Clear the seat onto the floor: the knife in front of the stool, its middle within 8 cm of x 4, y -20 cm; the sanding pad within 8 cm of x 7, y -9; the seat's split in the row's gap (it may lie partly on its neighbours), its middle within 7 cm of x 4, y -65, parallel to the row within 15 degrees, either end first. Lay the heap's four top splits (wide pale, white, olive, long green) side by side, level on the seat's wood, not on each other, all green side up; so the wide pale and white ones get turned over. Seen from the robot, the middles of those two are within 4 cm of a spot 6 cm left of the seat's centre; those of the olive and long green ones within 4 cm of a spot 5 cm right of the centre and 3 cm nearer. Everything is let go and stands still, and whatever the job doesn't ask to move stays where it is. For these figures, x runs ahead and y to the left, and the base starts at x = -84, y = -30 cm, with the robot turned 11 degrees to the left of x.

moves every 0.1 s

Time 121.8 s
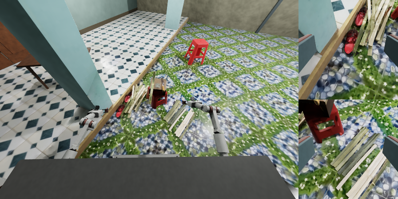C552 R600699400498569572600500502078e608653255 L401706383497567574600503501079e399655235 E500552

B505501498
R499497501 L499502498 B510502497
R499497501 L499502498 B515502496
R499498501 L499501499 B518503496
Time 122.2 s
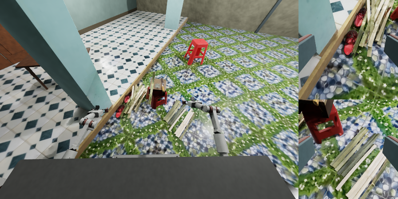C552 R600699401498569572600500502078e608653255 L401706384497567574600503501079e399655236 E500552

R500498501 B519503496
B519504496
B519504496
B519504496
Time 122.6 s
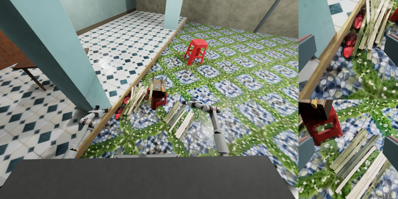C551 R597695404498569572600500502078e605650258 L397702386497567574600503501079e396652238 E500552

B519504495
B519504495
B519504495
B519504496
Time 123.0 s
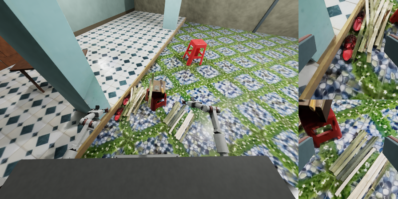C552 R595692407498569572600500503078e604647261 L395699388497567574600503502079e395649240 E500552

B520504496
B520504496
B520504496
B519504495
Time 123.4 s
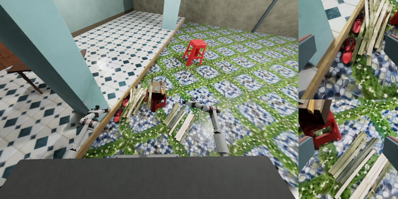C552 R592694400498569572600500502078e601648255 L393701383497567574600503501079e391650235 E500552

B519504495
B519503495
B519503496
B519503496
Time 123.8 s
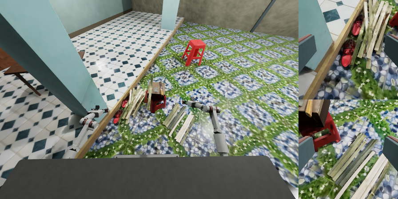C552 R590694403498569572600500503078e600649257 L391701384497567574600503502079e390651236 E500552

B519504496
B519504496
B519504496
B519504495
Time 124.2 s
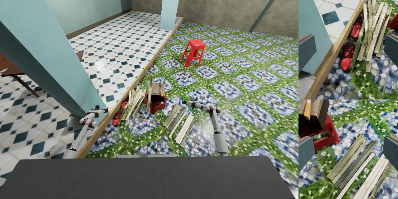C553 R597698399498569572600500503078e606653254 L397705381497567574600503502079e397655233 E500552

B519504495
B519504495
B519504496
B519504496
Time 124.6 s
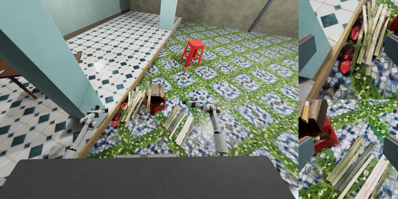C553 R596700399498569572600500503078e606654253 L397707379497567574600503502079e397656231 E500552

B520504496
B520504496
B520504495
B519504495
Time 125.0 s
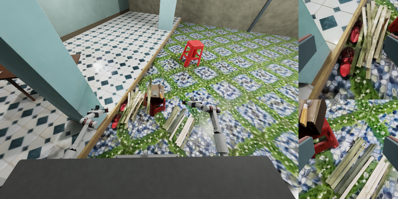C552 R595697400498569572600500503078e604651255 L396704382497567574600503502079e395653234 E500552

B519504495
B519504496
B519504496
B519504496
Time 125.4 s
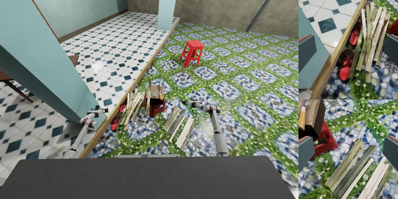C552 R592696404497569572600500503078e602651258 L393704384496567574600503502079e393653236 E500552

B519504496
B519503496
B519503495
B519503495
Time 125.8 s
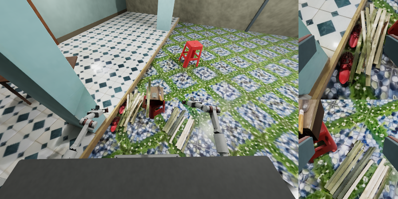C552 R593693400497569572600500503078e603648255 L394700381496567574600503502079e394650233 E500552

B519504495
B519504496
B519504496
B519504496
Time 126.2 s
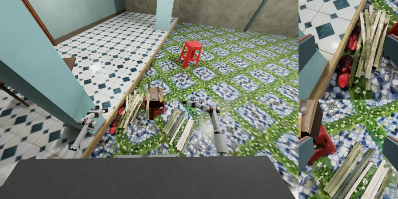C553 R593695397498569572600500503078e602650251 L394703378497567574600503502079e393652230 E500552

B519504496
B519504495
B519504495
B519504495
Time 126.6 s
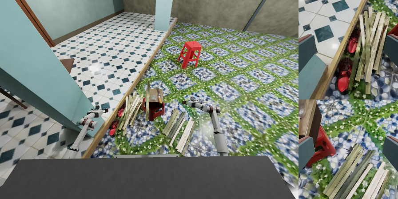C553 R597699399498569572600500503078e606653253 L398706380497567574600503502079e397655232 E500552

B519504496
B519504496
B520504496
B520504496
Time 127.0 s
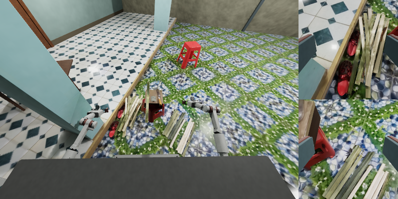C552 R597693398498569572600500503078e607648253 L398701379497567574600503502079e397650231 E500552

B520504496
B519504495
B519504495
B519504495
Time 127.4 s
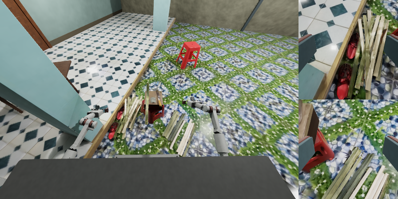C553 R593699399497569572600500504078e604654253 L394706377496567574600503503079e395655229 E500552

B519504496
B519504496
B519504496
B519504496
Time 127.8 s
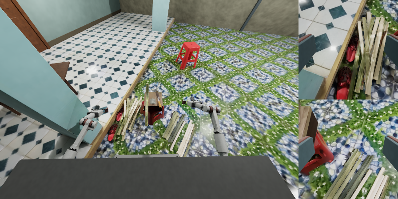C552 R594701398498569572600500503078e603656252 L395708380497567574600503502079e394658232 E500552

B519504495
B519504495
B519504495
B519504496
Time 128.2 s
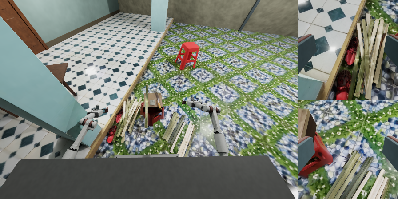C552 R593692403497569572600500504078e604647257 L394699382496567574600503503079e395649234 E500552

B519504496
B519503496
B519503495
B519504495
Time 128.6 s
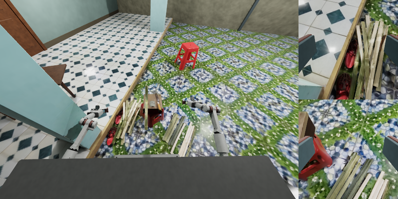C552 R596699399498569572600500503078e605654253 L397706381497567574600503502079e396655233 E500552

B519504496
B519504496
B519504496
B519504495
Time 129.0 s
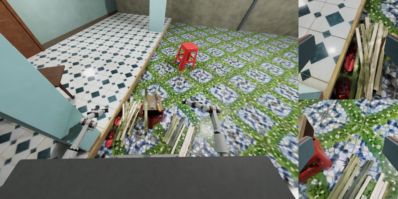C552 R592693401498569572600500503078e601648255 L392701383497567574600503502079e391650235 E500552

B519504495
B519504496
B519504496
B519504496
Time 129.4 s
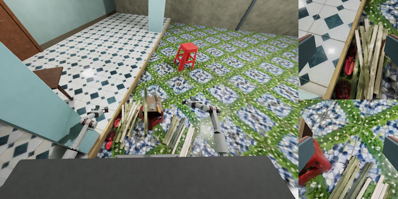C552 R597694401498569572600500503078e606649256 L397701383497567574600503502079e396651235 E500552

B519504495
B519504495
B519504495
B519503496
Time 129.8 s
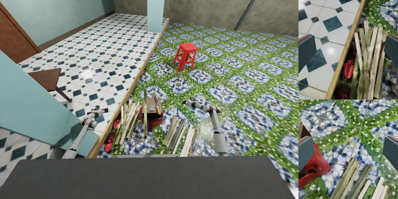C552 R597697401498569572600500502078e605652255 L397704383497567574600503501079e396654235 E500552

B519503496
B519503496
B519503496
B520503496
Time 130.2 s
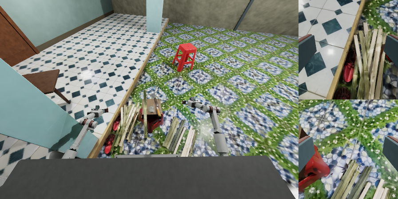C552 R593695399498569572600500503078e602650254 L394702381497567574600503502079e393652234 E500552

B520503495
B520503495
B519503495
B519503496
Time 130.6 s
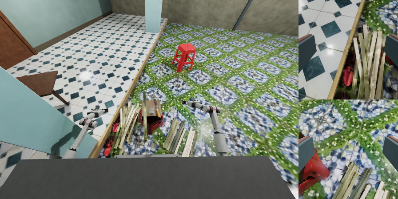C552 R596695401498569572600500503078e605650256 L397703382497567574600503502079e396652234 E500552

B519503496
B519503496
B519503496
B519503495
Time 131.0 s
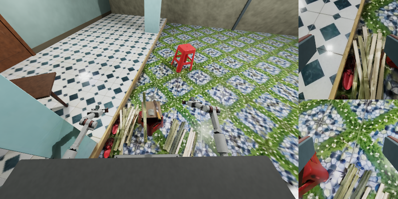C552 R595695400497569572600500504078e606650254 L396702379496567574600503503079e397652231 E500552

B519502495
B519502495
B520502496
B515501497
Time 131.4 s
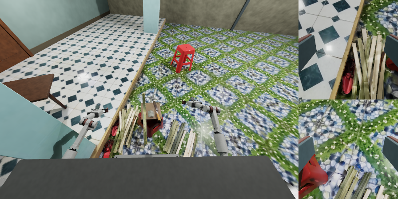C552 R590696401498569572600500503078e599651255 L390703383497567574600503502079e389653235 E500552

B510501498
B505500499
hold
hold
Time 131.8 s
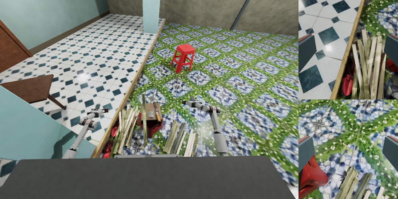C552 R597694406498569572600500503078e606649260 L398702387497567574600503502079e397651239 E500552

hold
L506505502499500499500e500500504
L525516507495500495500e501500517
L547528512490500490500e502499534
L562535516487499489500e502496548
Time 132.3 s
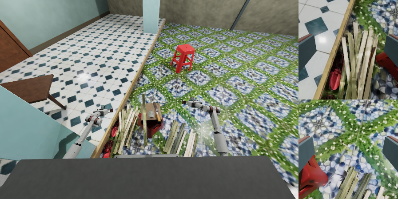C552 R597694406498569572600500503078e606649260 L411711390503575567600493504079e397650249 E500552

L568538515484498490500e503492558
L563536511482497493500e504487565
L548531508482495498500e505482566
L530525506484493503500e505477563
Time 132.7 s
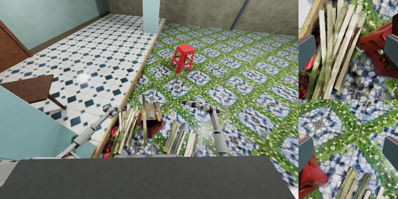C552 R597694406498569572600500503078e606649260 L434727393506589545598486515079e399645275 E500552

L511517505486492506500e505475557
L496509506489492508500e504476548
L489502507493493507500e503479536
L491499505497496505500e502487521
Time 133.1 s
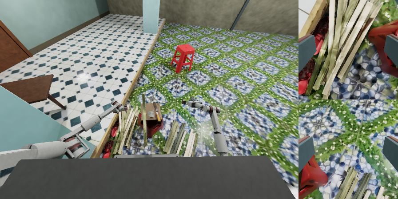C552 R597694406498569572600500503078e606649260 L434731395494595531596498527079e400636293 E500552

L496499503e501495508
hold
hold
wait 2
R490505500499500501500e497500502
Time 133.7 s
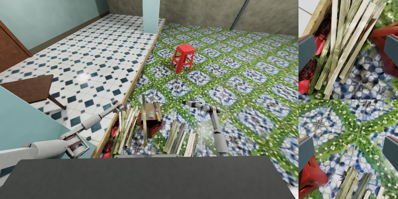C552 R597694406498569573600500503078e605649261 L433731395492595531596499527079e400635294 E500552

R464518500496499505500e489499509
R429532499492497509500e479498517
R398542495488495511500e469496525
R377547487485493510500e462493531
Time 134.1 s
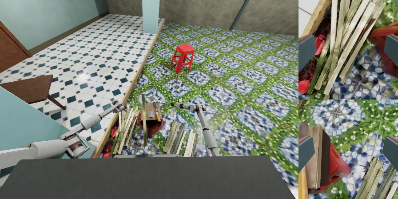C552 R571706405487576564599512505078e598649267 L433731395492595531596499527079e400635294 E500552

R366547477484493508500e457489535
R368543467483493505500e453485536
R380538459483493501500e451480535
R400532458486495496500e451476533
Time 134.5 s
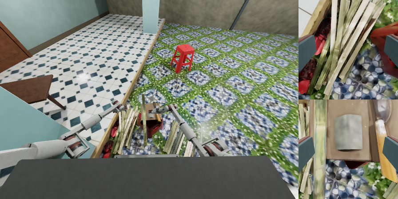C552 R517726390476588541597522509078e579643281 L433731395492595531596499527079e400635294 E500552

R425527460489496492500e454474529
R451521467492497489500e458474525
R473515477496499488500e464475521
R488509487498500488500e470478516
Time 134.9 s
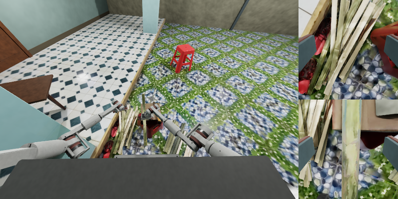C552 R494736375488595529599509509078e561632291 L433731395492595531596499527079e400635294 E500552

R497505495500501490500e477482511
R500501500501501495500e487490506
Re496497501
hold
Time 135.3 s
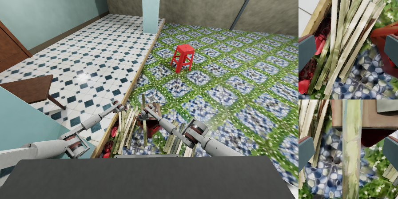C552 R493737374497595530600500509078e555627294 L433731395492595531596499527079e400635294 E500552

hold
hold
hold
R501505500500500499480
R502509500500500499480
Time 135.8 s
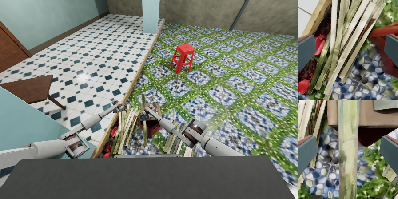C552 R494739374498596529600499508066e554627294 L433731395492595531596499527079e400635294 E500552

R503510500500501500486
R501509500
R501508500
R501507500
